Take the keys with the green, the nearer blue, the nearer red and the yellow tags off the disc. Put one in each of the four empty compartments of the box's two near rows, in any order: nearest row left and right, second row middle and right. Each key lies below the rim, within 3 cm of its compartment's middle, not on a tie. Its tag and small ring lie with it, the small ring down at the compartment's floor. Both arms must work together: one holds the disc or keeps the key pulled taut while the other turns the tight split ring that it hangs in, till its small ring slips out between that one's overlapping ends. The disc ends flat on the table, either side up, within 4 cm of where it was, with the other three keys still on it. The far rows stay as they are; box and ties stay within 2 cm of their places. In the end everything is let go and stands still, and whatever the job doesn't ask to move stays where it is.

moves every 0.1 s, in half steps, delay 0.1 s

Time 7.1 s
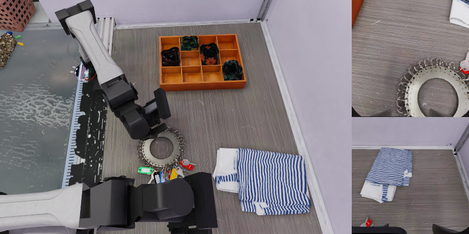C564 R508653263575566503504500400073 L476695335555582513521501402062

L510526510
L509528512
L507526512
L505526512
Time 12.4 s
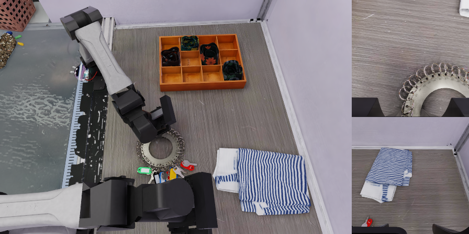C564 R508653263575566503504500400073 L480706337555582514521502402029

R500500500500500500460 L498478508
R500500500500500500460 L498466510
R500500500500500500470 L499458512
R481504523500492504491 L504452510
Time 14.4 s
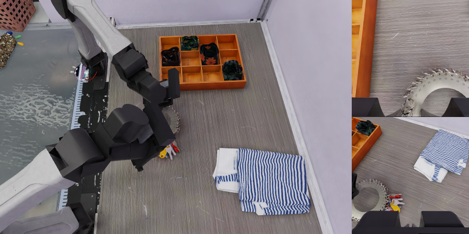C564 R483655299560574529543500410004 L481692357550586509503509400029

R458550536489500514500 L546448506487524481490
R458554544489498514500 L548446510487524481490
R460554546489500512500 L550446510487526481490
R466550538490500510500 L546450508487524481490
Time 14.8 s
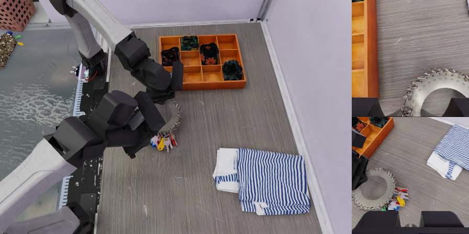C564 R475659309556577532549501413004 L484689364549587502492507401029

R464550546490498510500 L545450512489524479490
R466548550492500508500 L545452512489526479490
R472542547492500506500 L544454508489524479490
R470540553494498504500 L546456510489524479490
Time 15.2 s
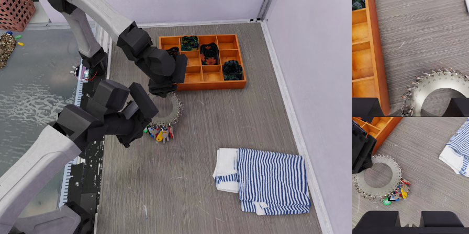C564 R468664318551580531553499415004 L486688370548588497482506402029

R474534553496500504500 L546458508489524479490
R476530553498500502500 L544460506489522479490
R484520539 L542460498489516479490
R490512534500502500500 L540458494491516478490
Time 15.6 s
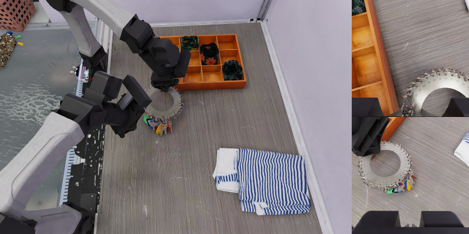C564 R463669325547583531557498418004 L488688375547588492475504403029

R495508530 L538458492491514478490
R493510532500500500500 L538458496491512478490
R491514530 L538460496491510480490
R493512524 L538460494491508480490
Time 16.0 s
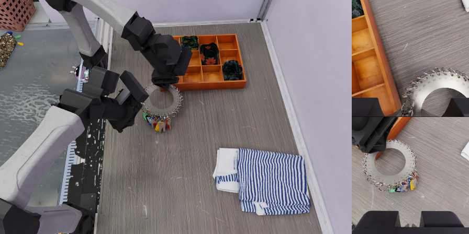C564 R461671330546583532558499418004 L488688377546588488468503405029

R495510522 L538460492491508480490
R495510522500500500500 L538460492491508478490
R495510522 L538460492491506478490
R497510522 L538460492491506478490
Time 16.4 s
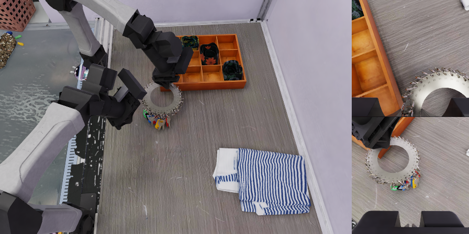C564 R459672332546583532559499419004 L489688378545588486465502406029

R499508516 L537460490491504480490
R501506512 L535460488491504480490
R504506508 L535458486493502480490
R504506506 L535458486493502478490
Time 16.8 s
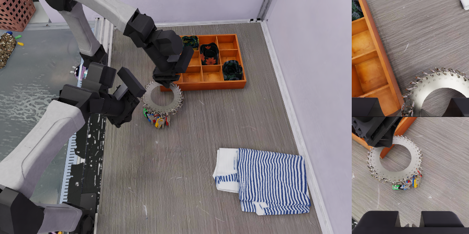C564 R458673334545583533559499419004 L489688379545588484464502407029

R504506506 L535458486493500478490
R502506506 L535460486493500478490
R502506506 L535460486493500480490
R502506506 L535460486493500480490
R504506506 L535460486493500480490
R504506504 L535460486493500480490
R504506504 L535460486493500480490
R502504504 L533460486493500480490
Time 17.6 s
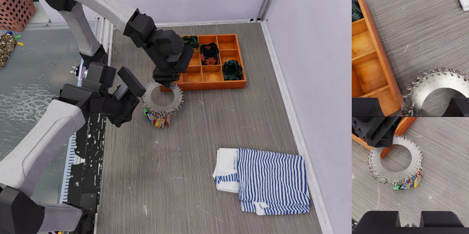C564 R458673334545583532559499419005 L490687379546587484464502407029

R502504504 L527466487495500482490
R502504504 L522472491497500488490
R502504504 L516480495498500492490
R502504502 L514484497498500494490
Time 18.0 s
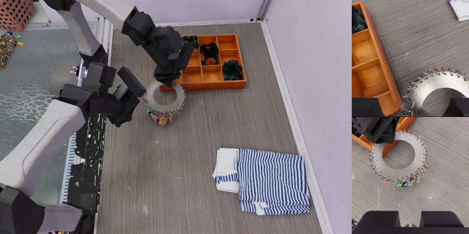C564 R458673334545583532559499419005 L492685378550584482464502407029

R502504502 L512486495498500494490
L512486495498500494490
L512486495498500494490
L512486495
L512486495
L510486494
L510486494
L510488494
L510486496
R504508504498502502500 L510498494
R506514510496504504500 L510510492
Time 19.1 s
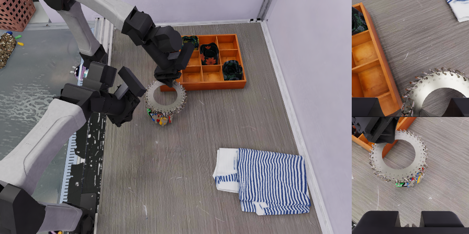C564 R459673335546583532558499419005 L493684378551584482463502407029

R509520514496508506500 L511520488
R511520513496510508500 L504530490
R512520511496510508500 L496536490
R510518510498510508500 L491536484
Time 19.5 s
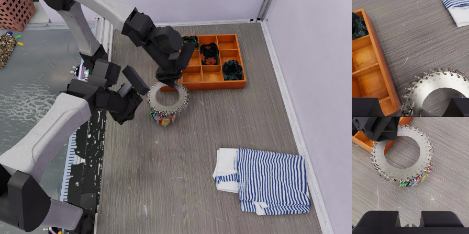C564 R459677338545585528556498417005 L494685377554582480463502407029

R512520507496510510500 L489534479
R512520505496512510500 L491534480
R512520507496512510500 L491538484502494504490
R508522504495510512500 L491540486502492504490
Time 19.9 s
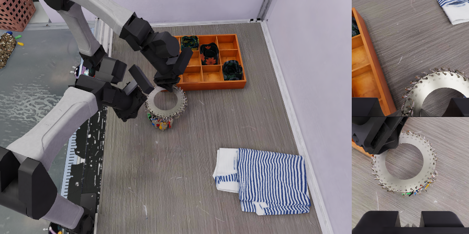C564 R461680341544586525552498415005 L493687373554581479461502408029

R504516498496508510500 L492536492504492506490
R504516496496508510500 L492532494504492506490
R502514496494508510500 L492528496504494506490
R504516498494506510500 L490526496504494504490
